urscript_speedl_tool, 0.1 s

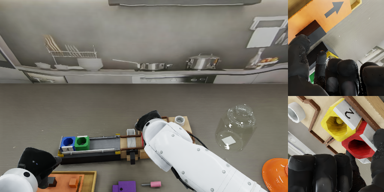R 25 601 441, 0 100 0, 12 0 -99, 40, tips -26 -124 179, -27 -183 179, -13 -137 112, 2 -131 102, 13 -132 90. L -274 594 294, 1 100 6, -5 -6 100, 31, tips -1 130 183, -3 176 182, 2 139 117, 13 138 107, 27 128 86. Camera 682, 1 68 73, 100 -1 0

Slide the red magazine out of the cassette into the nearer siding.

speedl(in_tool([0.000, 0.000, 0.000, 0.00, 0.00, 0.00]), a=5) # right
rq_move(255) # right
set_thumb([0.000, 0.000, 0.000]) # right
set_index([0.000, 0.000, 0.000]) # right
set_middle([0.000, 0.000, 0.000]) # right
set_ring([0.000, 0.000, 0.000]) # right
set_little([0.000, 0.000, 0.000]) # right
speedl(in_tool([0.000, 0.000, 0.000, 0.00, 0.00, 0.00]), a=5) # left
rq_move(162) # left
set_thumb([0.000, 0.000, 0.000]) # left
set_index([0.000, 0.000, 0.000]) # left
set_middle([0.000, 0.000, 0.000]) # left
set_ring([0.000, 0.000, 0.000]) # left
set_little([0.000, 0.000, 0.000]) # left
